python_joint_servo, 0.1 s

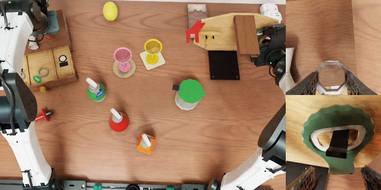R joints -28 116 76 -2 -35 -25, 505 -413 117, 80 22 -55, 24 -97 -4, 55. L joints 5 129 117 -54 -2 -7, 538 314 128, 41 9 -91, 22 -97 0, 36. Camera 47 -26 869, 32 1 -95, 3 -100 0
right.servo_j([-0.486, 2.029, 1.324, -0.039, -0.615, -0.435])
right.gripper.move(0.055)
left.servo_j([0.086, 2.253, 2.050, -0.939, -0.030, -0.118])
left.gripper.move(0.036)

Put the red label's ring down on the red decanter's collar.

right.servo_j([-0.519, 1.974, 1.292, -0.078, -0.640, -0.465])
right.gripper.move(0.056)
left.servo_j([0.088, 2.246, 2.038, -0.934, -0.034, -0.118])
left.gripper.move(0.000)
